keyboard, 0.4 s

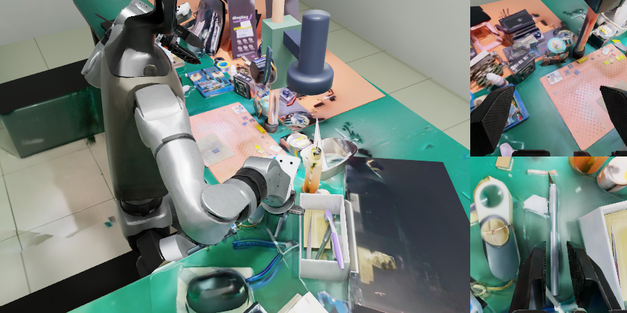R 86 700 617, 20 87 45, 94 -4 -34, 18. L -100 557 1020, 82 57 -7, -6 -4 -100, 82. Camera 731, -1 67 74, 100 2 0

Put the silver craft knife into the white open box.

R> d1 f13 w1 x1
